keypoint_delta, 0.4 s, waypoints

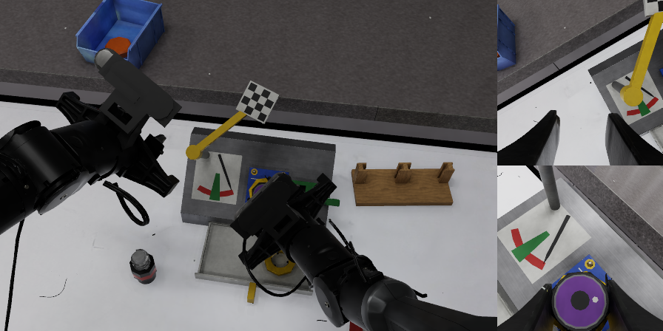R 23 653 414, -39 39 84, 71 -46 54, 34. L -128 518 419, 24 65 72, 77 33 -55, 33. Camera 758, 0 81 58, 100 0 0

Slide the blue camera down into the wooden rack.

R508474476538488523493521485 L500500500503502497496499502
